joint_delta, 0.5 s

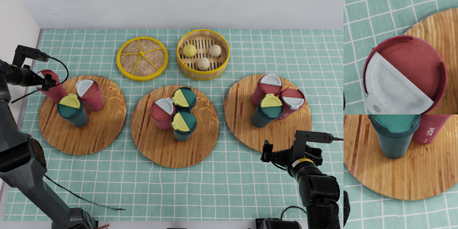R joints -5 46 -41 -1 49 1, 229 -316 223, 67 -10 -74, -9 -99 5, 99. L joints 25 119 -117 -15 72 43, 469 482 181, 43 -6 -90, -23 -97 -4, 99. Camera 6 1 969, 39 2 -92, 2 -100 -1

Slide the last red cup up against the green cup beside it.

R500500500500500500501 L488553470511504487501
